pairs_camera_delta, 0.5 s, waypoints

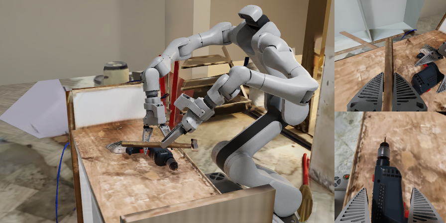R -38 173 1775, 12 99 2, -93 12 -35, 118. L -10 125 1574, -69 65 33, 12 -34 93, 26. Camera 828, 0 -94 -34

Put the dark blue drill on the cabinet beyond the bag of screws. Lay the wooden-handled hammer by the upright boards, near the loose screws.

R: position x=+0 y=-12 z=-5 rotation rx=+0.2 ry=+0.2 rz=-0.2 grip=+2 | L: position x=-6 y=-3 z=+6 rotation rx=+0.0 ry=-0.1 rz=-0.2 grip=-26
